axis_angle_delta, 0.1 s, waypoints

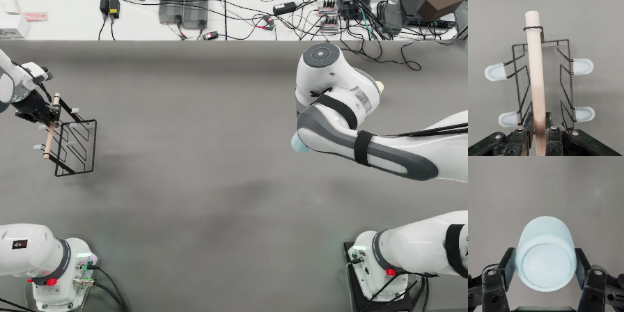R 332 -260 274, 2 -18 -98, -100 0 -2, 60. L 416 568 208, -2 1 -100, 9 -100 -1, 14. Camera -69 -8 1029, 40 -3 -92, -3 -100 2

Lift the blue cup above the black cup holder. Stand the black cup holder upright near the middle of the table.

right position: -0.9 1.4 0.6; rotation: 0.75 0.59 0.28 2.2; gripper: 2.0
left position: 0.8 -5.0 1.3; rotation: -0.30 -0.83 0.46 1.7; gripper: 0.0
